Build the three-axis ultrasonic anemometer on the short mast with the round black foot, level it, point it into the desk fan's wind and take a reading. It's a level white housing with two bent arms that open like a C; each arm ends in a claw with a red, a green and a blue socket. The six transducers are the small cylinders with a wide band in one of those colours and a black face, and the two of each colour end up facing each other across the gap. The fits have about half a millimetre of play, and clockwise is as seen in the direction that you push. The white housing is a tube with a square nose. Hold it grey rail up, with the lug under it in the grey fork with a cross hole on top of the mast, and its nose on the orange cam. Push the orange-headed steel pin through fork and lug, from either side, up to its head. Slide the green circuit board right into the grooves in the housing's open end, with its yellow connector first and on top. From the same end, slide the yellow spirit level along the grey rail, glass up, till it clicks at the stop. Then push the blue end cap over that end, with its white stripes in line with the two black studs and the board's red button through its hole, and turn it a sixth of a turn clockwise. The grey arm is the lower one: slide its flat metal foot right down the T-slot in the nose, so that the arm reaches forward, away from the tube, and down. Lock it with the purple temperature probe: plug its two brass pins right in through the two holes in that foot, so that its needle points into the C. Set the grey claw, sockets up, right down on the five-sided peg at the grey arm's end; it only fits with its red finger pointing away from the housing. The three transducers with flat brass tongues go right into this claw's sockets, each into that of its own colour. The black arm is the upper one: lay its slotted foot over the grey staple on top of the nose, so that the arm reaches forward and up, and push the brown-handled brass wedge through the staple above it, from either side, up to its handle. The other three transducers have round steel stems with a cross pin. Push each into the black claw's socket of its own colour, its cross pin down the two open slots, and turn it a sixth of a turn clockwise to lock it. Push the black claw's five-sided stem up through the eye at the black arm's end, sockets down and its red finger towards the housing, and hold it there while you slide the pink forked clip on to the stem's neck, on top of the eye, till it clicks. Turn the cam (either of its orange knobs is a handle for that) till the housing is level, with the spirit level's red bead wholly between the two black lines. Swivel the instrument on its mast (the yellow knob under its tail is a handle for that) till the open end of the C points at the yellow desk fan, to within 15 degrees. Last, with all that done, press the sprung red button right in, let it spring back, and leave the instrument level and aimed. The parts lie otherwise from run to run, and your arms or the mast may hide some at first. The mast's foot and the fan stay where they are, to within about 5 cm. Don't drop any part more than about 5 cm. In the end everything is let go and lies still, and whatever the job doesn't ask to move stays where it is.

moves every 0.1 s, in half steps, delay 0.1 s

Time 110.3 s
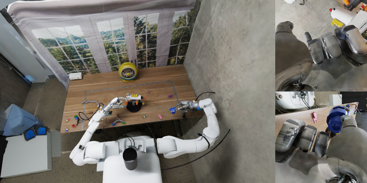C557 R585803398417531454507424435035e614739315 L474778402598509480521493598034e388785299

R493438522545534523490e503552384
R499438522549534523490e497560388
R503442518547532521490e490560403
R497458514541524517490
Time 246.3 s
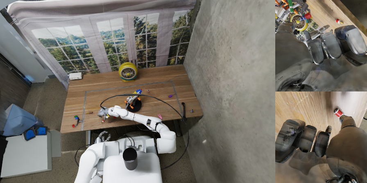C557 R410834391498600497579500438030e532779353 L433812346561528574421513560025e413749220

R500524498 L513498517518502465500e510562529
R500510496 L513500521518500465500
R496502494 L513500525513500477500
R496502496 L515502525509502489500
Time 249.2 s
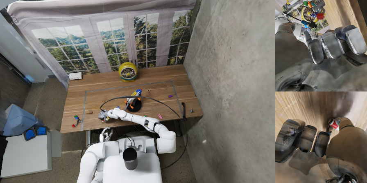C557 R409848390501600496581497441013e528778352 L438812356566495575428527564025e414767230

R504502500500500500489
R504502502500500500489
hold
hold
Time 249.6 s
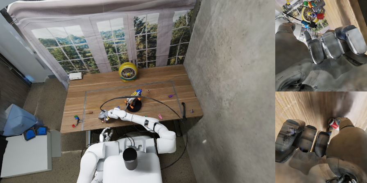C557 R409848390501600496581497441013e528778352 L438812356566495575428527564025e414767230

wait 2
R500488500
R500476500
R500460502
R496448508
R511436511512502507490
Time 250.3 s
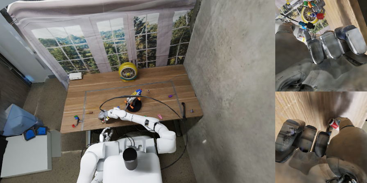C557 R410845389502600495581495442013e530778353 L438812356566495575428527564025e414767230

R530428508521500509490
R542430503523500511490
R528456500514500507490
R532462498518500507490
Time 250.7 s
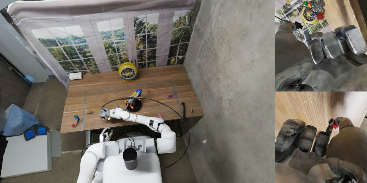C557 R415833390498600507581506442013e539780353 L438812356566495575428527564025e414767230

R542452501526500508490
R543456493524500507490
R549464487526498508490
R559464488534498506490
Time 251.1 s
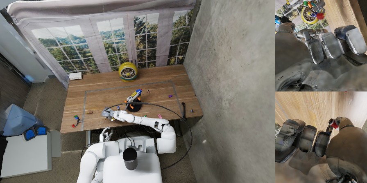C557 R423824391493597524580520444013e550782351 L438812356566495575428527564025e414767230

R545478487524498503490
R543486483524498503490
R553480489534498504490
R563486486536498502490 L493492522492512494500
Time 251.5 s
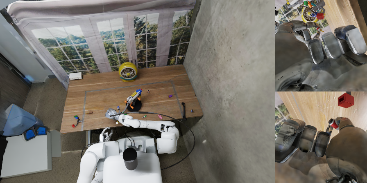C557 R433818390490589544580533450013e562784346 L438812356566495575428527564025e413767230

R563494484536498500490 L485482545485526485500
R557500489536498498490 L488470557485534485500
R555506489536496496490 L493468556485534485500
R548508495536496494490 L491468556485534485500
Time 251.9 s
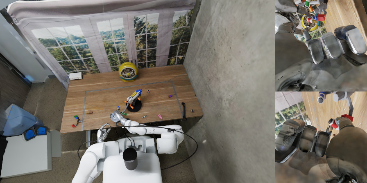C557 R444816390490573567581546462013e574784338 L434809365576494565442541571025e399763234

R544510499537496492490 L491468556485536487500
R538510504537494492490 L490470558485536487500
R534512508535494490490 L490470558485534487500
R509508513520496493490 L488472557485534487500
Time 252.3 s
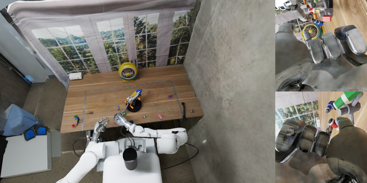C557 R453816392491553585584549478013e581783333 L431804376587491548465556575025e382756245

R483502515 L486470557485534487500
R477492511 L492482536492520496500
R477484513 L492484534494518496500
R479484519 L492488532489520489500
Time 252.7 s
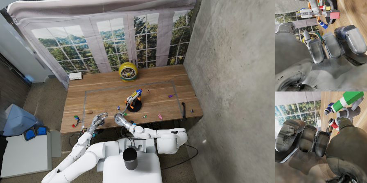C557 R451819393491549587586548482013e580784333 L429799385594486532484565574025e372750257

R479482521 L488482539491520491500
R487484515 L495488524496512498500
R493486510 L497494520496510498500
R498490506 L497494518494512496500
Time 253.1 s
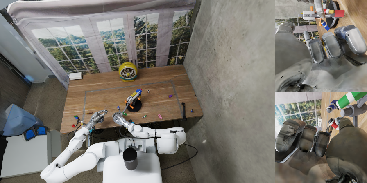C557 R449818395491548587586548482013e578784335 L427797390596483523495570572025e368749265

R498490506 L495494520494510496500
R498492504 L495494516494508496500e497506520
R498494502 L497494514496508496500e499508516
L497492516496508496500
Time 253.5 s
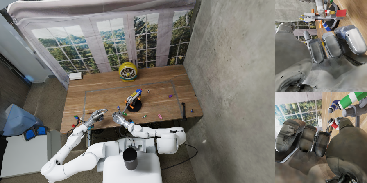C557 R448817396491548587586549482013e578784335 L426796393597481517502572569025e367749270

L497494516496508496500
L499496510496506498500
L500500504
Le504508498
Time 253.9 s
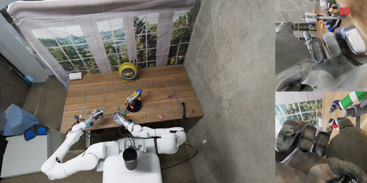C557 R448817396491548587586549482013e578784335 L425795396597479514506574567025e366749273

Le504510496
hold
L504498498
L504498498
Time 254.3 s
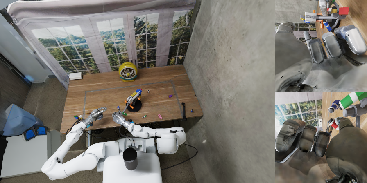C557 R448816396491548587585549482013e578784335 L425795396597479514506574567025e366750273

hold
hold
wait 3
R496500500498500496490
R492502500498500492490
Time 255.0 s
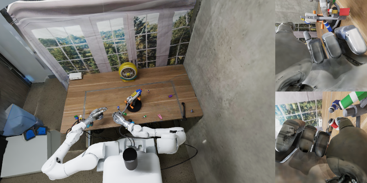C557 R448817396491548587586548482013e577784335 L426795396597479514507574567025e366750273

R490500497
R494502498
R496506496
R498508496
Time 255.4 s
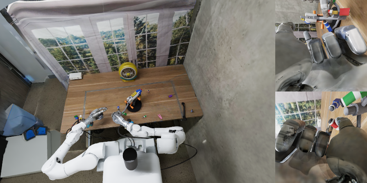C557 R447816396492549587587546482013e576784336 L426795396597479514507574567025e366750273

R498508496
R498510494
R498510494
R498510494
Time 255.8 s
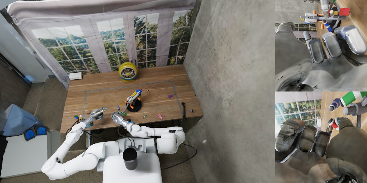C557 R447817396493548587587546482013e576785336 L426795396597479514507574567025e366750273

R498510494
R496508492
R496508492
R496510492
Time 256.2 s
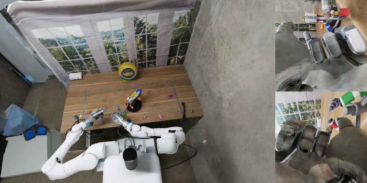C557 R446817396493548587587546482013e575785336 L426795396597479514507574567025e366750273

R497514490
R493518488
R493518486
R493516486
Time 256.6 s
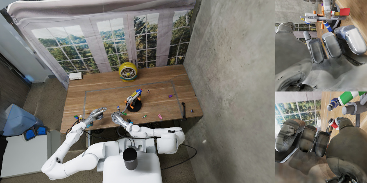C557 R446818396493548588587546482013e575786335 L426795396597479514507574567025e366750273

R495514486
R495514486
R495516484
R495516484
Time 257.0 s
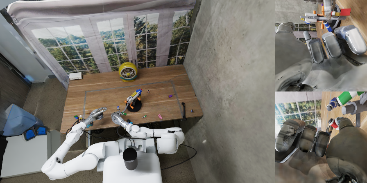C557 R445818396493547588587546482013e574786335 L426795396597479514507574567025e366750273

R500500500500500500490
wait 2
R500504498
R500504498
R502500500
R504496502
R504496498498498494490
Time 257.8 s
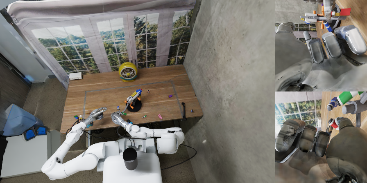C557 R445818396493548588587547482013e574786335 L426795396597479514507574567026e366750273

R506496494499498488490
R502498496500498492490
R498500498
R500504498
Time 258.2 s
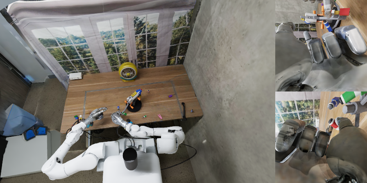C557 R446817395494548587589542482013e575785337 L426795396597479514507574567026e366750273

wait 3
R498502498
R496504496
R496506496
R496506496
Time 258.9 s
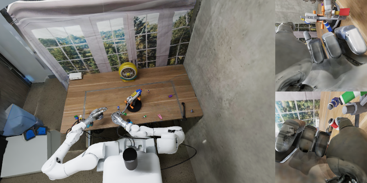C557 R446818395495548588589542483013e575785337 L426795396597479514507574567026e366750273

R498506496
R498508494
R498508492
R497506490
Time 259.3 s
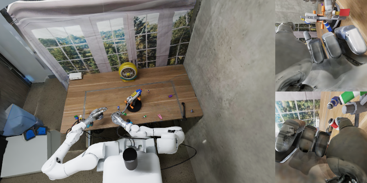C557 R446818395494548588589542483013e574785336 L426795396597479514507574567026e366750273

R495512490
R493516492
R493516492
R496512492
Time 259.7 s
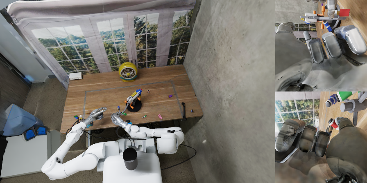C557 R445820394494548588589542483013e573786336 L426795396597479514507574567026e366750273

R498510494
R498508494
R498508494
R498508494
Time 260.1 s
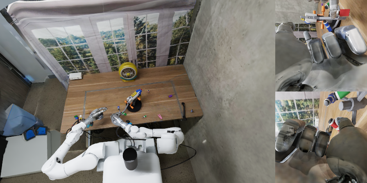C557 R444820394494548588589542483013e573786335 L426795396597479514507574567026e366750273

R496510494
R496510494
R498510492
R498510492
R498510492
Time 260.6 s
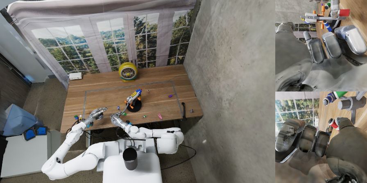C557 R444821394494548588589542483013e572787335 L426795396597479514507574567026e366750273

R498508494
R498508494
R498508494
R498508494
R498506496
R500500500
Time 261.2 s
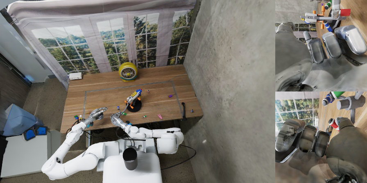C557 R444821393494548588589542483013e572787335 L426795396597479514507574567026e366750273

hold
hold
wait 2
R500498500500500500514
R500498500500500500511
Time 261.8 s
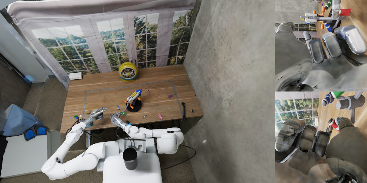C557 R444821393494548588589542483013e572787335 L426795396597479514507574567026e366750273

R500498500500500500509
R502496502
R502496502
hold
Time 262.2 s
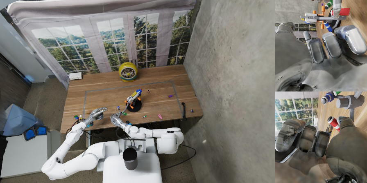C557 R444822393494548587589542483019e572787335 L426795396597479514507574567026e366750273

R504486494
R507476486
R509468477
R514464471
R537470484496502508511
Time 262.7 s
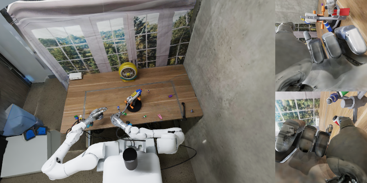C557 R445816390494548588589542482019e575786334 L426795396597479514507574567026e366750273

R560480502491506515511
R579488517489510519506
R557488516493508514500
R557488518493508514500
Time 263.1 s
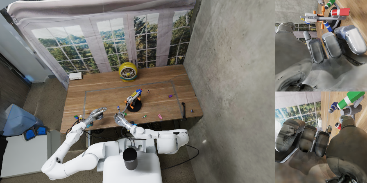C557 R455813389492552585584550477029e585782330 L426795396597479514507574567026e366750273

R563484518491508517500
R579484527491510519500
R555490519493506512500
R555490519491506513500
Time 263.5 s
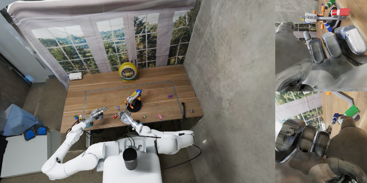C557 R467810392489557582576557470029e594776326 L426795396597479514507574567026e366750273

R563482522489508519500
R578482531489510521500
R576484531489510521500
R576484533487510521500
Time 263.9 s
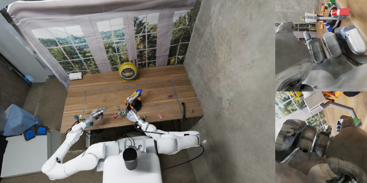C557 R478807396484562577566565461029e601769322 L426795396597479514507574567026e366750273

R568484530487508519500
R568482534489508519500
R568482536487508521500
R560486534489508517500
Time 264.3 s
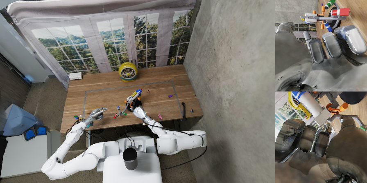C557 R491805401478567570553569451029e608759320 L426795396597479514507574567026e366750273

R558484538487508519500
R560482542483508523500
R550482537489506517500
R548480539489506517500
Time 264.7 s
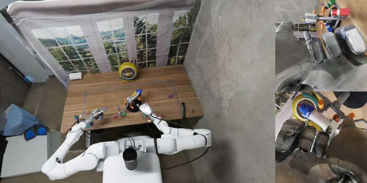C557 R503804407471572563539569439029e612749319 L426795396597479514507574567026e366750273

R553486543481508523500
R546486539489508513500
R540488538487506515500
R542494541479508523500
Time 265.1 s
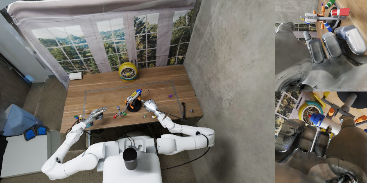C557 R511803414464575556527566430029e614743318 L426795396597479514507574567026e366750273

R553496555474512526500
R549496557474510524500
R539498554473510522500
R533498558473512522500
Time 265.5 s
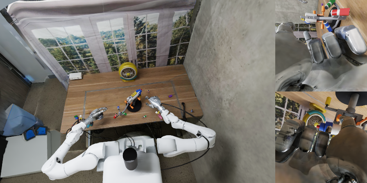C557 R520804422454578543511553416029e614743316 L426795396597479514507574567026e366750273

R523498557473512522500e490540499
R517500557473514522500e486552499
R513504555473516522500
R505512552471516522500
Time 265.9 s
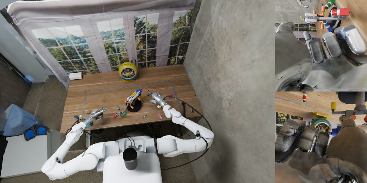C557 R524807432446578531496534406029e612749317 L426795396597479514507574567026e366750273

R497510554471516520500
R491512552471516520500e467564520
R479522547471516520500e460568524
R475526549471518520500
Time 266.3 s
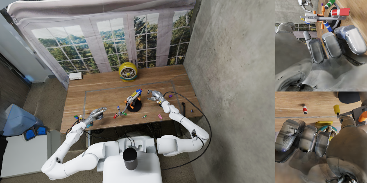C557 R523812441438576519483511402029e607759321 L426795396597479514507574567026e366750273

R467524544483512513500
R460530530494504506500
R463530518
R471526514
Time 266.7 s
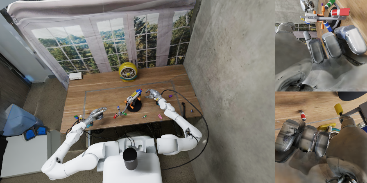C557 R518818448434574516475500403029e600769326 L426795396597479514507574567026e366750273

R479520513
R483516511
R485512509
R490508505
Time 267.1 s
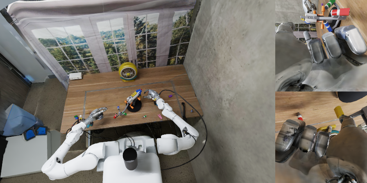C557 R514822450434574516475499403029e596772329 L426795396597479514507574567026e366750273

R490506503
R490508503
R486510503
R488512503
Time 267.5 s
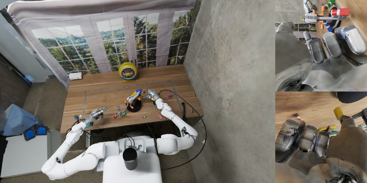C557 R513823451434574516475499403029e595773330 L426795396597479514507574567026e366750273

R490506501
R496502500
hold
hold
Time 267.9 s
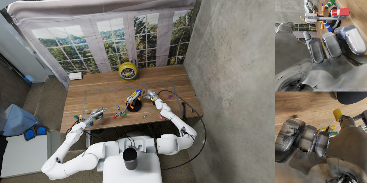C557 R512824451434574516475499403029e593774330 L426795396597479514507574567026e366750273

R484516505
R467532508
R462536504
R468528504
R480518505
